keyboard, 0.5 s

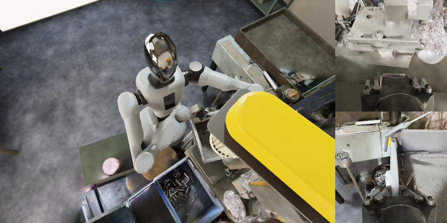R 294 1123 406, 74 65 19, 25 0 -97, 20. L 447 1205 11, 39 83 -40, -76 4 -65, 57. Camera 1212, 0 93 36, 100 0 0

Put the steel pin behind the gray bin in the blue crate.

R> x20 L> a104 r16 s62 k3 e3 l7 x41
